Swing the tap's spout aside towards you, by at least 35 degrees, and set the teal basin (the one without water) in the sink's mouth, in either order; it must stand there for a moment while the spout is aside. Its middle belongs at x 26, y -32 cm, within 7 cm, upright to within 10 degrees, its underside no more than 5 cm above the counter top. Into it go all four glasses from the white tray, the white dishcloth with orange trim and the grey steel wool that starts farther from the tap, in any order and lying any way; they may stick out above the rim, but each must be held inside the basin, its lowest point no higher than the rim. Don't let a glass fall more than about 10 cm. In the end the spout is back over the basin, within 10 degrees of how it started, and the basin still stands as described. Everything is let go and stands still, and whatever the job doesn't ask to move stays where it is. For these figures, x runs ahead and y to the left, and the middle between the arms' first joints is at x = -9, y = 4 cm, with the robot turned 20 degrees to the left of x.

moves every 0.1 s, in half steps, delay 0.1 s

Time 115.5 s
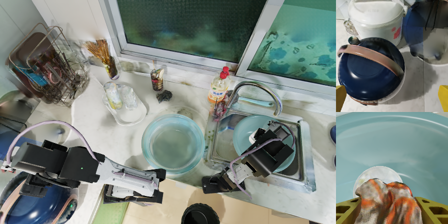C560 R625738349540573556583497445046 L391646286422561511514499599094

R500508522508490505490
R502510524508492505490
R502508524508492505490
R498506522508492505490
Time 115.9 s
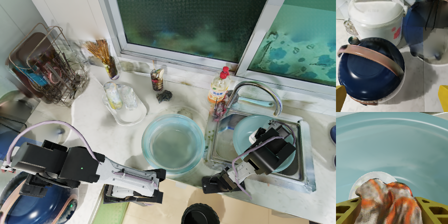C560 R626739351539573556583497445046 L391646286422561511514499599094

R492504517508492505490
R490504517508492505490
R491504515506492505490
R489506515505492507490
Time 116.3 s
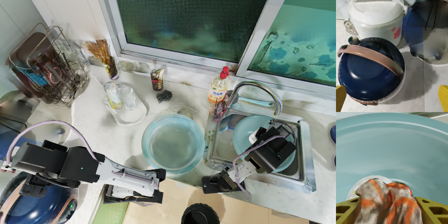C560 R627740351540572557583497445046 L391646286422561511514499599094

R489504515505492507490
R489504513506492505490
R493502509506494503490
R495500506
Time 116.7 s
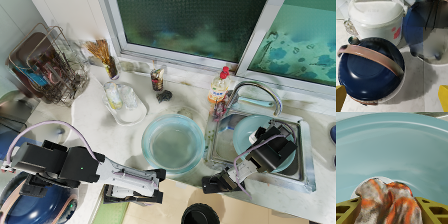C560 R627740353537572559585500447046 L391646286422561511514499599094

R494502501
hold
hold
hold
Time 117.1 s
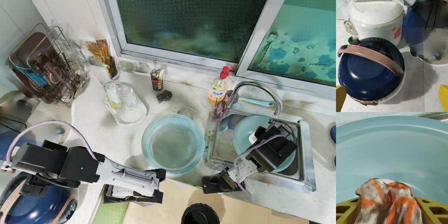C560 R626740353536571561585501448046 L391646286422561511514499599094

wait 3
R498502498
R498502496
R498502496
R498502498498500502535
R498502498498500502535
R498502498498500502528
hold
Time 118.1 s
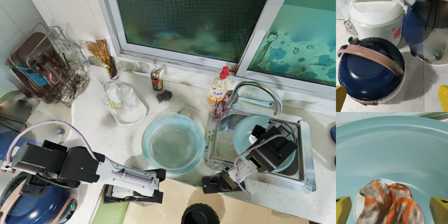C560 R626740353536571560585501448079 L391646286422561511514499599094

hold
hold
hold
R501488494
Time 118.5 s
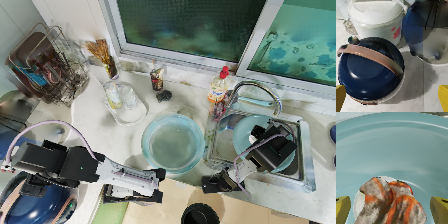C560 R626740353535572560585501448080 L391646286422561511514499599094

R495478489
R492458479
R489442471505500494500
R475438463505498494500
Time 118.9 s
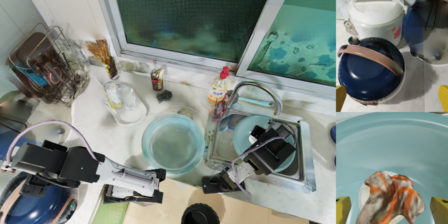C560 R624737351535573559585502448080 L391646286422561511514499599094

R459442462504496496500
R440460476504488496500
R427478491506482497500
R412496500504478498500
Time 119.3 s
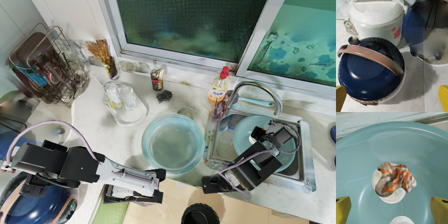C560 R618728345536571561586500449080 L391646286422561511514499599094

R401504507504474500500
R405504509504474500500
R407502509504474500500
R405502509504476500500
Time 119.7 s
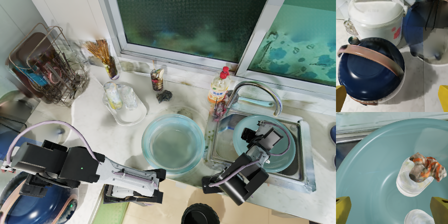C560 R604726346529569566592500460080 L391646286422561511514499599094

R407502509504476502500
R411498509504478502500
R414494512504482502500
R418492512504484502500
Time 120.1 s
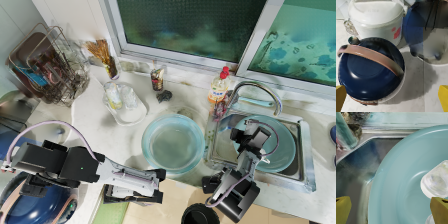C560 R588725349518567572597499476080 L391646286422561511514499599094

R426488515502486502500
R428486517500486504500
R434482520500488502500
R439466528504488502500
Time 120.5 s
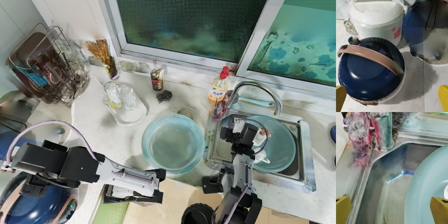C560 R574723352507566575600500491080 L391646286422561511514499599094

R442450537508490501500
R444442541510490501500
R442446541508488501500
R442450539506488501500
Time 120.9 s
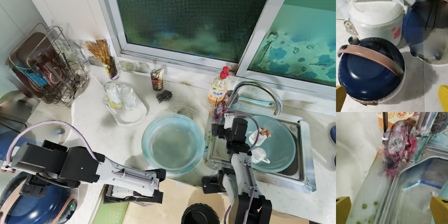C560 R561716357497564577600501503080 L391646286422561511514499599094

R442454539504488500500
R440454538506488501500
R438452538506488501500
R438450538508488503500
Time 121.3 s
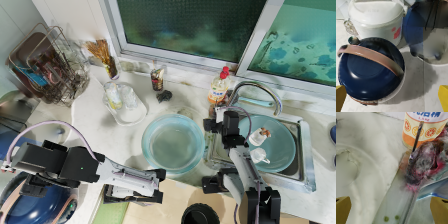C560 R550711362488564576599500515080 L391646286422561511514499599094

R436450540508486503500
R432454540508486503500
R430456539508484503500
R426458539508484503500
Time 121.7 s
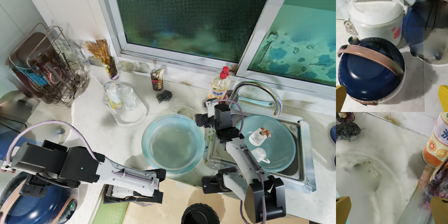C560 R538706367479562575596500526080 L391646286422561511514499599094

R424460539508484503500
R422462537508484503500
R422466535508484505500
R418468534510482505500
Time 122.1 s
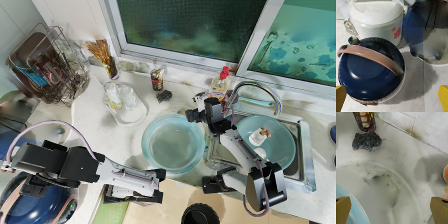C560 R525702372470561574593500538080 L391646286422561511514499599094

R419472532508482505500
R415476528506482505500
R413478528508480505500
R411478526508480505500
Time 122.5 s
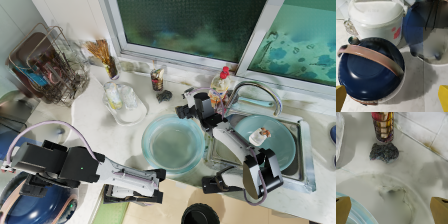C560 R513699377461558571588500548080 L391646286422561511514499599094

R409482525506478505500
R405484523506476505500
R405484523508476505500
R404486521508476505500
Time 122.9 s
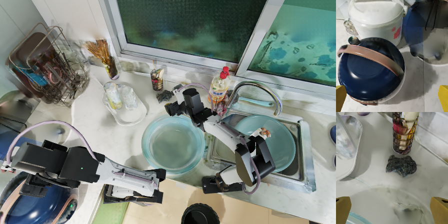C560 R499698380453556568582501557080 L391646286422561511514499599094

R404486521506476505500
R406486519506476505500
R404486519505474507500
R402486519505474507500
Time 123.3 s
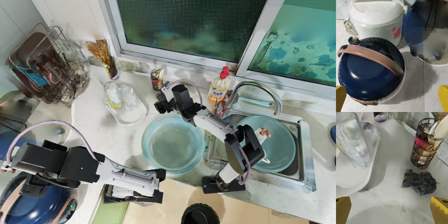C560 R485698384445555563575501566080 L391646286422561511514499599094

R402488517505474507500
R402490517506474505500
R406490515506474505500
R429490509506480505500
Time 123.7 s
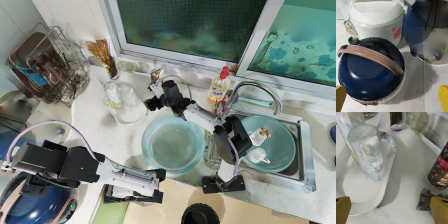C560 R471697387436552557567501574080 L391646286422561511514499599094

R439494506504482504500
R441494506504484504500
R441496506504484504500
R445500503502484502500
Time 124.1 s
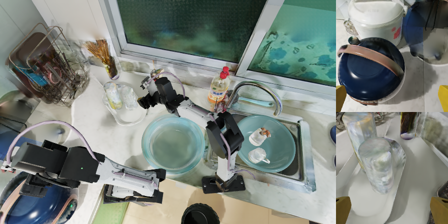C560 R462696390431550552561501579080 L391646286422561511514499599094

R454500502502486502500
R460498502502488502500
R464500501502490502500
R466500499500490500500
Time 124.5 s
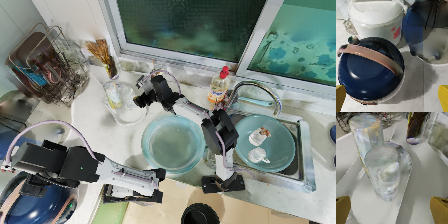C560 R457696391428549549557501582080 L391646286422561511514499599094

R466502499500490500500
R466502501500490502500
R470502499502492502500
R476504498500494500500
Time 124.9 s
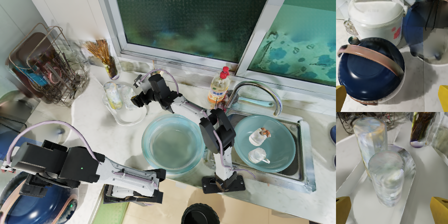C560 R454696391427549547555501584080 L391646286422561511514499599094

R480504496
R482502496
R484504496
R484504496
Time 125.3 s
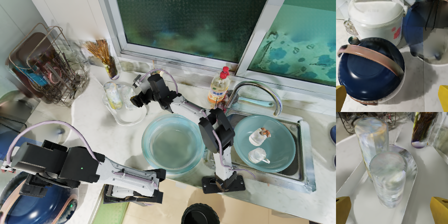C560 R453696391426549547554501584080 L391646286422561511514499599094

R488504497
R492502499
hold
hold
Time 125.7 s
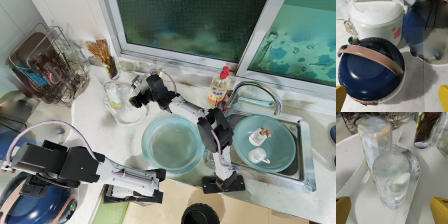C560 R452696391426549546553501585080 L391646286422561511514499599094

hold
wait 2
R493506505
R487510509500498500500
R474520516
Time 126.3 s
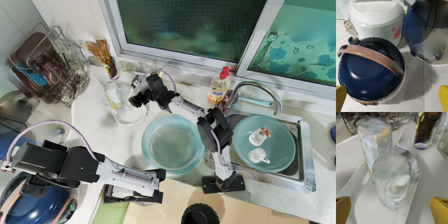C560 R451697391425549545553501585080 L391646286422561511514499599094

R466526521500496500500
R458530524
R458530524
R470520517
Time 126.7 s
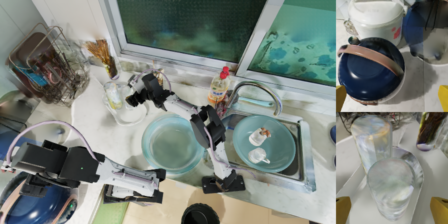C560 R445701395425549544551501586080 L391646286422561511514499599094

R475514514
R476508516
R476510516
R483516512
